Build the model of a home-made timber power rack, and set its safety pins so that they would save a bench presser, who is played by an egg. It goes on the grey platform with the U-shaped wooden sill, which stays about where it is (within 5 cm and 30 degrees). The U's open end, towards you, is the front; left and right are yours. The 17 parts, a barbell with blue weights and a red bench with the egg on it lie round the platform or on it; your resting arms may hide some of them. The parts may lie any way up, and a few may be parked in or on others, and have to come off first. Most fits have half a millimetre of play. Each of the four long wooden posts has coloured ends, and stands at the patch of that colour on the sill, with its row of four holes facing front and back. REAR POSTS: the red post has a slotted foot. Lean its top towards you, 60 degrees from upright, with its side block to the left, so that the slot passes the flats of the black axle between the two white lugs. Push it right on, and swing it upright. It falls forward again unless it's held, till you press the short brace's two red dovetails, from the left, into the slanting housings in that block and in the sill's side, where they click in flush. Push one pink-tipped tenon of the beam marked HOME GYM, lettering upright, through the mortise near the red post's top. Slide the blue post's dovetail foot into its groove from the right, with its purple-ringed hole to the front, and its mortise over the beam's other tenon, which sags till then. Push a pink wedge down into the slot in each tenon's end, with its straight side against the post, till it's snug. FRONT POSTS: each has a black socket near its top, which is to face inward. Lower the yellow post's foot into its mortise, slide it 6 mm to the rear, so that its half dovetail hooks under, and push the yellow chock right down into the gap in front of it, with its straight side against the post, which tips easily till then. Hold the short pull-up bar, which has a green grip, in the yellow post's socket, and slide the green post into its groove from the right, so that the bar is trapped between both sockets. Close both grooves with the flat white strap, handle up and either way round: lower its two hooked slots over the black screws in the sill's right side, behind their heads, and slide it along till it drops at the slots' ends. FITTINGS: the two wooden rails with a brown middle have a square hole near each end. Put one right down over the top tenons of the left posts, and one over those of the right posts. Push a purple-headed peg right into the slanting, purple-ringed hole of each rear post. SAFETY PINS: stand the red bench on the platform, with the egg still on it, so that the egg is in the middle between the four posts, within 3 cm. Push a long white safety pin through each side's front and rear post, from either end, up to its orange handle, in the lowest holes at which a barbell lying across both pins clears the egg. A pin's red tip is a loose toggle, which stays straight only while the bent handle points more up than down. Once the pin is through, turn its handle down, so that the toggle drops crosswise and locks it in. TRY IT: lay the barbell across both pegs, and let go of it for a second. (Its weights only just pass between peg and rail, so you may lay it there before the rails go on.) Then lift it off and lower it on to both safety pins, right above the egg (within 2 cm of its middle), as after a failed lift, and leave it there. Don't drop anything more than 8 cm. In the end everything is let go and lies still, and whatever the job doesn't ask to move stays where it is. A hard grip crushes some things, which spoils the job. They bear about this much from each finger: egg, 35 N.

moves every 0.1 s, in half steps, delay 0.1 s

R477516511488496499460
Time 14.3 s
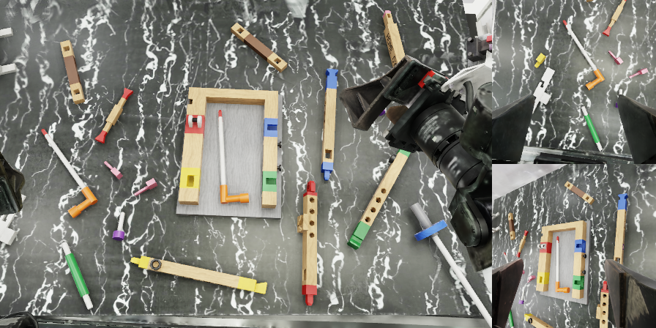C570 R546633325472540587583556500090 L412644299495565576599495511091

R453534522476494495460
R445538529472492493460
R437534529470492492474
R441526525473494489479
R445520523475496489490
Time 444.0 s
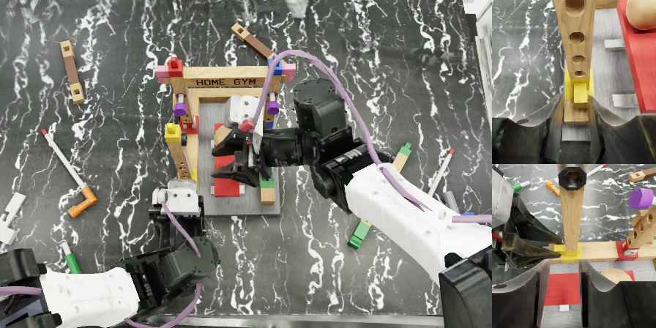C570 R491661313404528505506503600031 L475688309498524597600504501023

R577454488476528495500 L506494502
R582468490470532494500 L504494502
R574482492470532494500 L504494502
R578484496470536494500 L504494502
R582486496472538493500 L504494502
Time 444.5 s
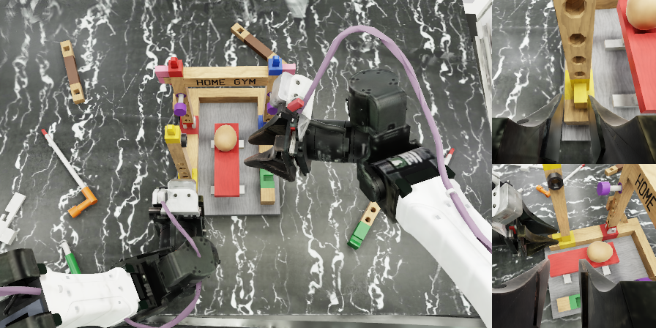C570 R505650314406529519523510597031 L475688309498524597600504501023

R570492494474534493500 L504494502
R576492496476538495500 L506486492
R580496496474542495500 L505478482
R568502497476536495500 L505478482
R576500496478540495500 L503470476
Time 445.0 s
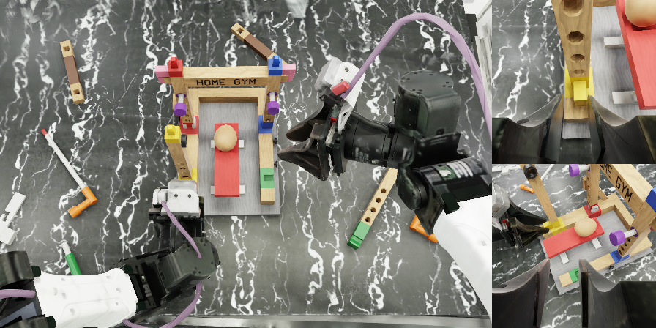C570 R519645315413534537544517588031 L476688307501526597600506497023

R578502494478542497500 L501462476506494494500
R566506495480536497500 L501462482508494492500
R572504494480540499500 L501452480509492490500
R574506492478542499500 L499442478511488487500
R588508492476550501500 L510440457508498494500
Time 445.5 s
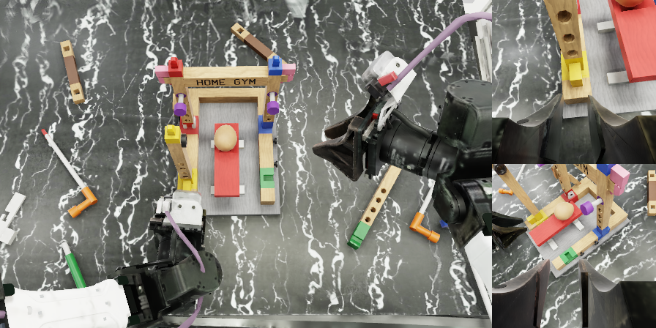C570 R531643315423538551561521576031 L476688301504531595599509493023

R596506491476556501500 L521440443506506500500
R585506486476552503500 L543454444502514504500
R575508484476550505500 L558470451500518508500
R557512487478540505500 L553478469500512504500
R547510488480538507500 L569482478500512500500
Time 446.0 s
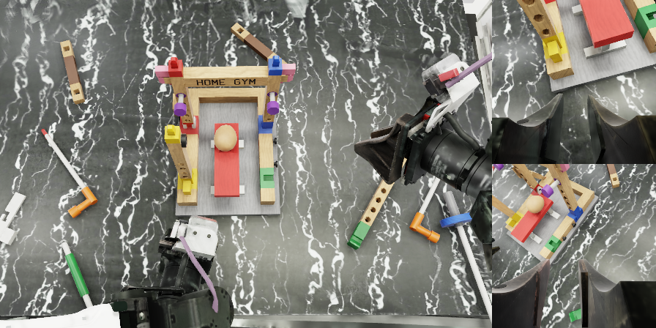C570 R547641314441542568580526553031 L483685289516537592596516477023

R541508488480536509500 L581482482498512496500
R543504486481536511500 L601480481498514494500
R535502488484530509500 L585476488499510490500
R522504491488522507500 L588474490499508490500
R510504495492514504500 L590476493499508488500
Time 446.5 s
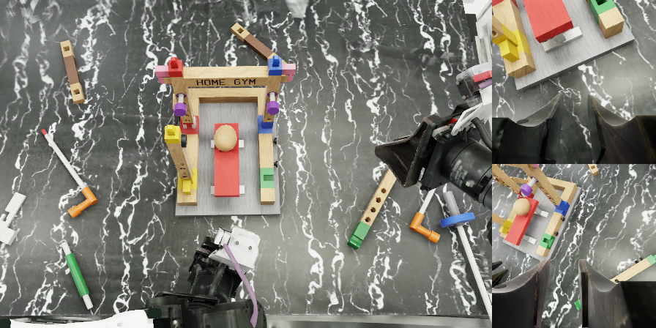C570 R553641312451546574587533538031 L496687285523544587592518466023

R508504500494510504500 L606474493499508488500
R506504500496506502500 L590474495501506486500
R504504500496506502500 L590472497501506486500
R504504500496504502500 L592472501501504486500
R504502500 L610470502501506486500
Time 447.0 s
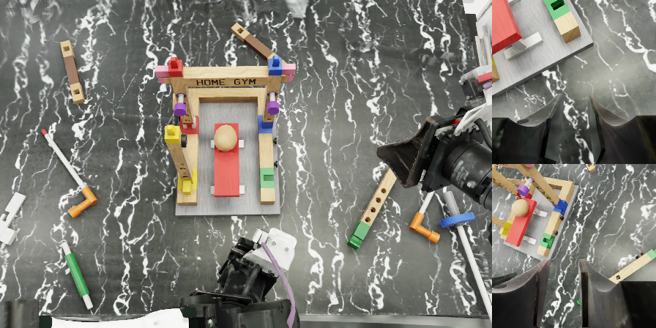C570 R554641312452547575587535534031 L512688282529550581590515458023

L594470503503504486500
L590472505503504486500
L592472507503504486500
L609472512501504484500
L593470513503502484500
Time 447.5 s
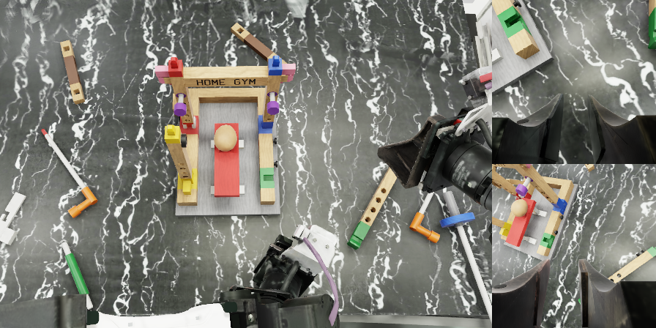C570 R554641311453547575587535533031 L526689282534554577588511453023

L589472518503502484500
L591474521503502484500
L605472527503504482500
L590472527505502484500
L574474534507500486500
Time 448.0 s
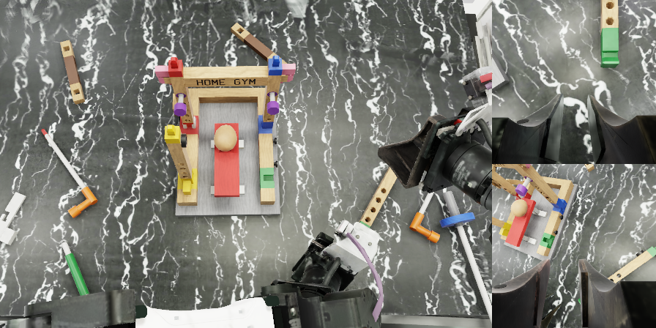C570 R554641311453547575588535533031 L542691281540556572585506448023

L564474535509500486500
L566472537509500486500
L560472537509500486500
L554468533509498484500
L544468534511498483500
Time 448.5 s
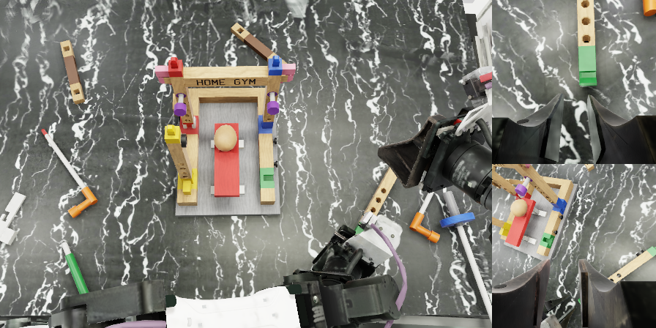C570 R554642312453547574587535533031 L549694284543558569583505444023

L538470532511496483500
L538470534513496483500
L542468536513494481500
L544464538513494479500
L546462536513494479500
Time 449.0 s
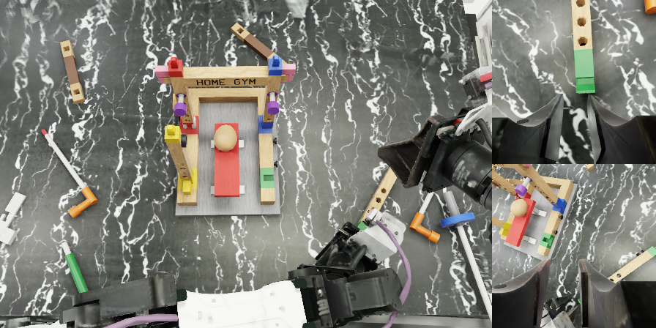C570 R554642312453547574587535533031 L551697285543560568582507443023

L542456534513494477500
L540454532513494477500
L536452530513492477500
L536450530513492477500
L534450530515492477500
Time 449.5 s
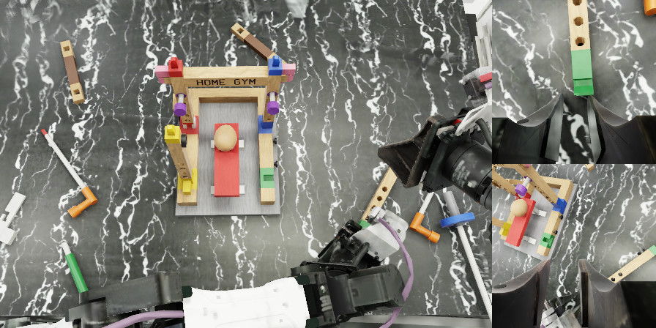C570 R554642312453547574587535533031 L551698286543560567581507442023

L536450530515492477500
L531454528513492479500
L525460523511492481500
L515472517509492488500
L506486510506496492500
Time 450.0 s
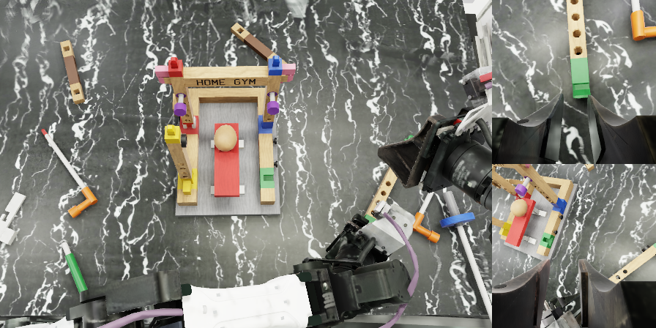C570 R554642312453547574587535533031 L556692289546553571583503444023

L502496502
hold
L498506496
L496508496
L496508496
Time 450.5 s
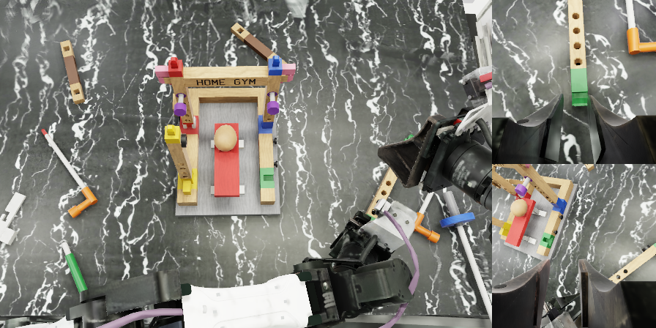C570 R554641312453547574587535533031 L557691290547550573584501445023

L494508496
L496508496
L496508496
L494508496
L496508496
L496508496498500504527
L496506496498500504527
L496506496498500502520
L498504496
hold
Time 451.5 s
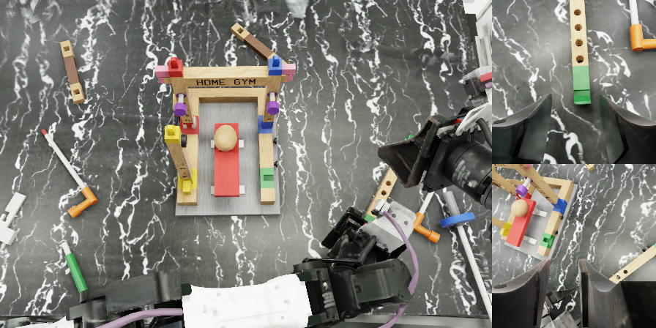C570 R554641312453547574587535533031 L556691290546551573584502445049

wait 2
L508502508
L517502517502498496500
L523506525
L532506532502494494500
L536498536502494492500
L536490534502494492500
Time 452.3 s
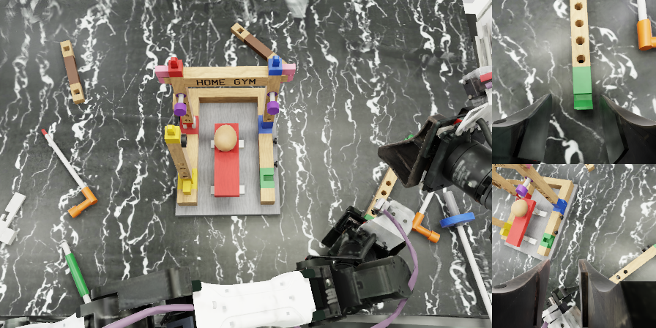C570 R554641312453547574587535533031 L558696293544552573584503447049

L525488527502496494500
L519492521502498494500
L517496517
L517496515
L521496517502500494500
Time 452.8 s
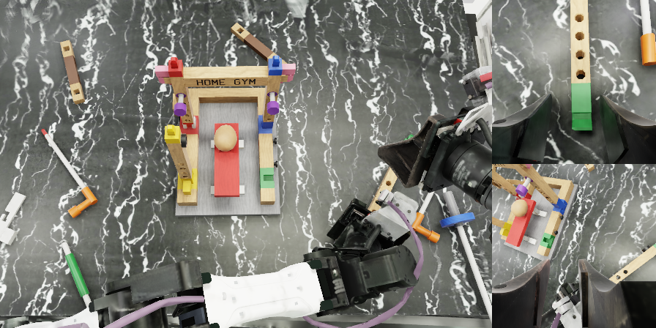C570 R554641312453547574587535533031 L559698295543552574585503448049

L523494519502500494500
L523498519502500494500
L519496515
L513496511
L510496509
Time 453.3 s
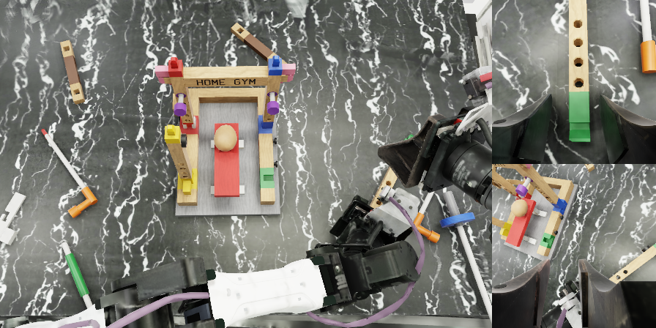C570 R554641312453547574587535533031 L561698297544551574586502448049

L510496509
L510496507
L510496507
L510496507
L508496506
L506496504
L502496502
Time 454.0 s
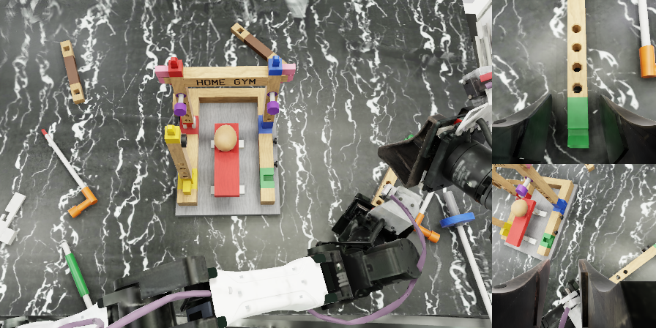C570 R554641312453547574587535533031 L562698298544550574585501448049

hold
hold
hold
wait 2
L502498500500500498460
L502498500500500498460
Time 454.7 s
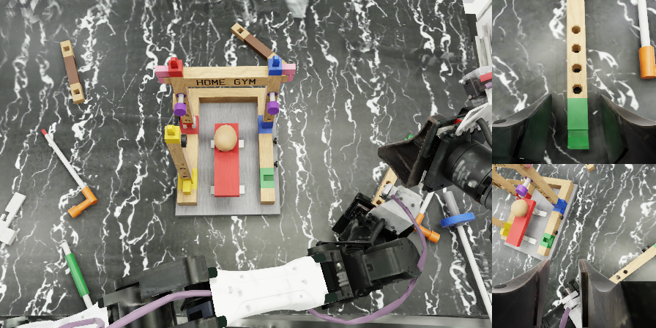C570 R554641312453547574587535533031 L562698298544550574585502448039

L502498500500500498469
L500498500500500498489
L500498500502500498489
L500498500502500498489
hold
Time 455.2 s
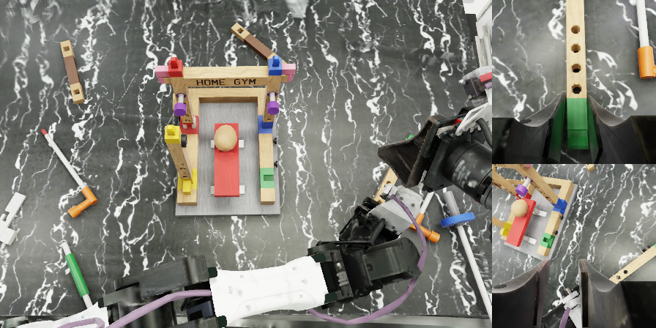C570 R554641312453547574587535533031 L563698298545550574585501448020

hold
L496500498
hold
hold
hold
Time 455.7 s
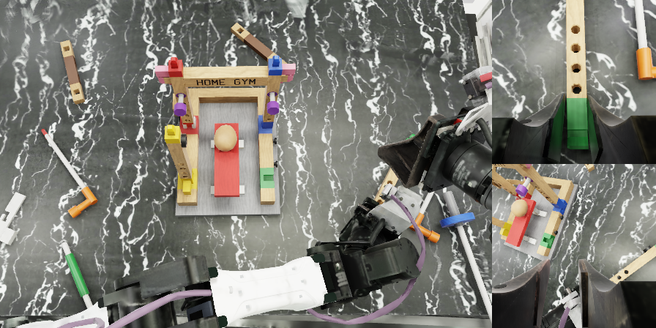C570 R554641312453547574587535533031 L563698298546549574585500447020

L496498498
L496498498
L496500500
L496498500
L496500500
L496500500
L496500500
R500500500500502500508 L498480500
R500500500500502500508 L500460500
R500500500500500500507 L494444490500508506490
L489428483501514510490
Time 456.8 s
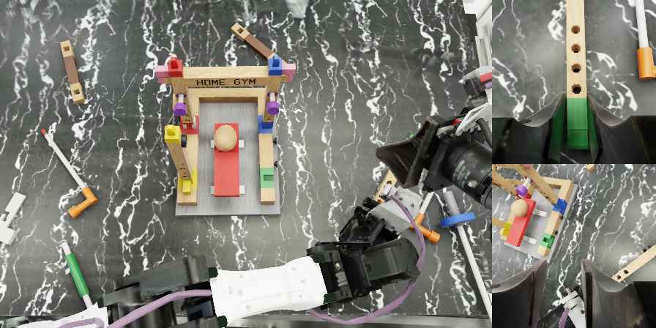C570 R554641312453547574587535533038 L562698298544550574585502447020

L481416471501528516490
L476410461501538518490
L470416455499548520490
L468424456499552520490
L468438454499556518490
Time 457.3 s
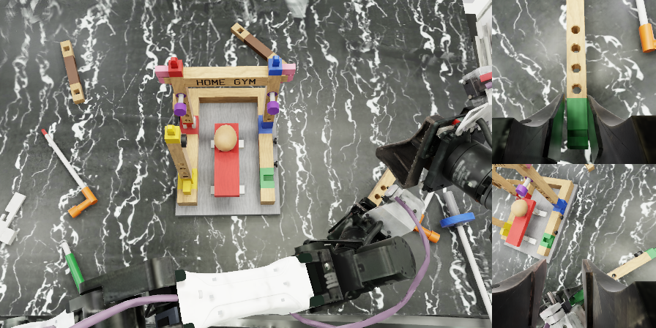C570 R554641312453547574587535533038 L552687292549558565572515432020

L466448456499558518490
L466454454499560514490
L468456460499560512490
L468456464498562506490
L472456463498564502490
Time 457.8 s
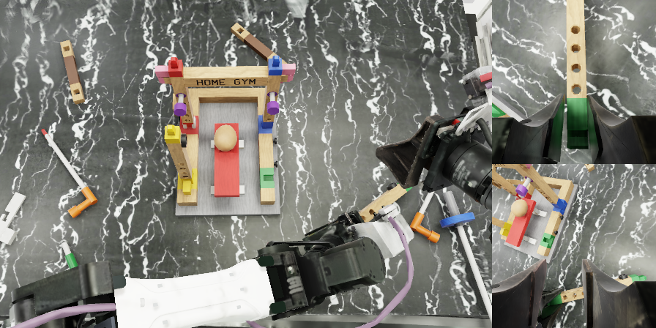C570 R554641312453547574587535533038 L542684286557566549548522415020

L474460463500564496490
L482460463499566490490
L490460462501566482490
L496458464501568476490
R479516485490494505500 L500456464500566470490
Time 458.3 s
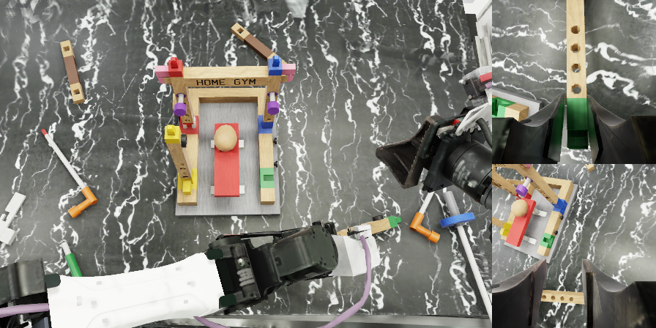C570 R554641312453547574587535533038 L529684281565570528517522404020

R458532470479486511500 L506452464502566466490
R441548451469480516500 L510448465504566460490
R431560437459476520500 L514446465504566456490
R430566425453476522500 L516444465506566452490
R432572417447476523500 L516440467505564450490
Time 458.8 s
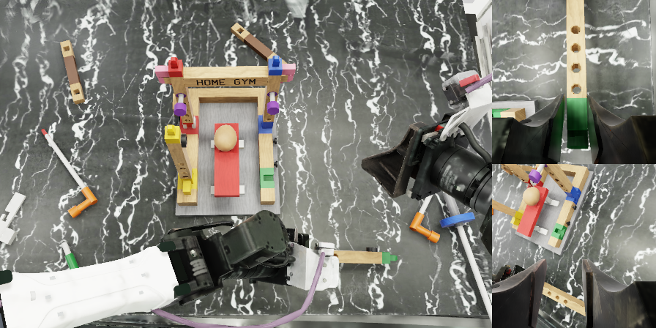C570 R547645306443551564582543538038 L522684277577563506490521403020

R435572409443476523500 L516434465507564446490
R439568405441478521500 L516428465507564444490
R443560401441478521500 L514422467509562441490
R447556397441478519500 L512420467511562441490
R450550392439480519500 L506418466511562439490
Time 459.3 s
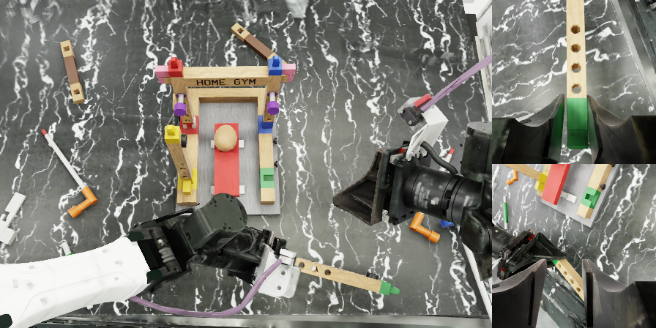C570 R536653292430560539571561534038 L519681274588545483469527409020

R452544390439480519500 L502418466513562439490
R465534412451486515500 L506426468509550449490
R470528415453486514500 L504426470512548453490
R472524421455488514500 L502432470510546457490
R472524419455488514500 L496440470510544459490
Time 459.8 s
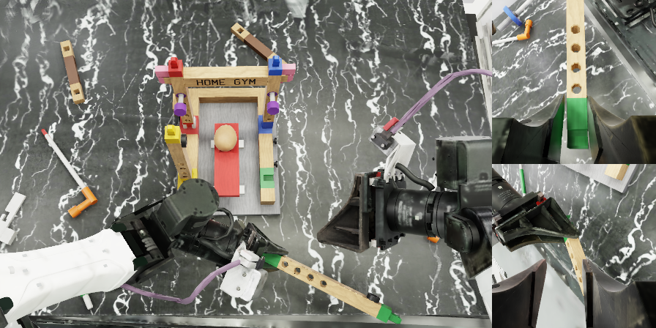C570 R531656282424561522565571527038 L518675272590528468459538417020

R477522433460490510500 L495452476506536468490
R477520441464494510500 L497460476507534472490
R477518447468494508500 L497464476505532476490
R477518449468494508500 L495468480505530478490
R480518453470496508500 L493476482503528482490
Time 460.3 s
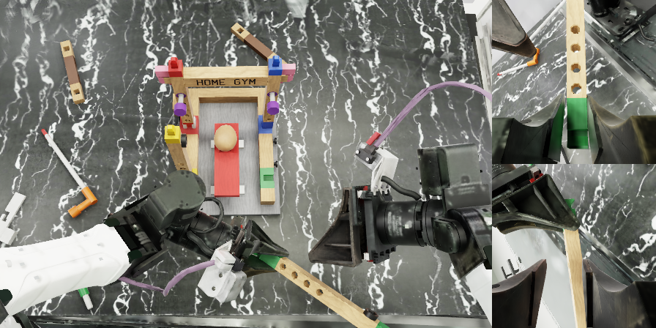C570 R527658276422561512562575522038 L517669272589518459455546423020

R482518455472496507500 L493480480501528484490
R482520455472496507500 L493484480501526484490
R482516457474496507500 L493486482501526484490
R482514463476496507500 L495488484501524486490
R486512469480498507500 L495490484499522490490
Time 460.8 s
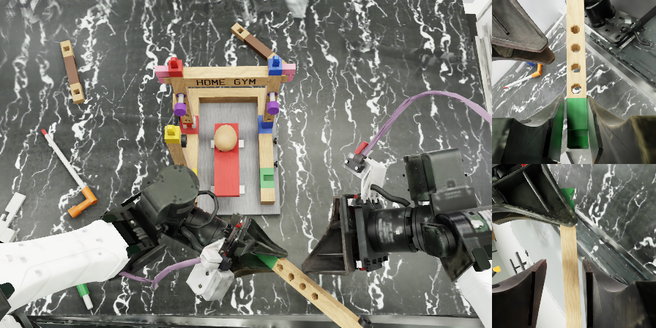C570 R525659272421561505561578517038 L516667271587513453453551428020

R491510474482498507500 L497492484500518492490
R493510478484500505500 L499492486500516494490
R493510478486498505500 L499492488500514494490
R493510478486498505500 L499494488500514494490
R495510480488498505500 L499494490500514494490
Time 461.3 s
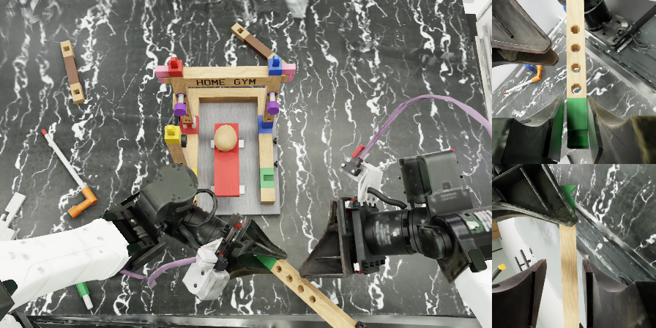C570 R524660270420560503560579514038 L516666270586512450452551429020

R497504488492500502500 L500494494500510496490
R498502494 L502490498500506496490
L504488500
L504490502
L504494502
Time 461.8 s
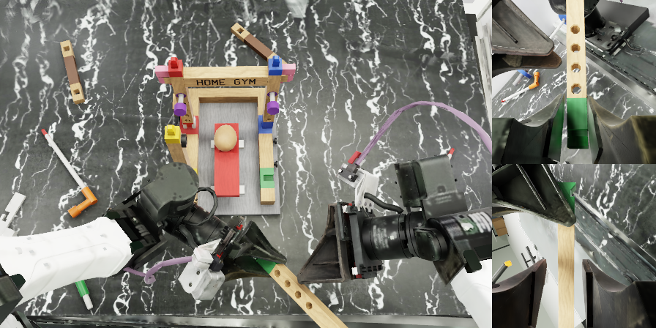C570 R524661268419559501559580511038 L515666269584510446450553432020

hold
hold
hold
hold
R507486516510508507500 L483490483
R512472531519518515500 L468478464496498502490
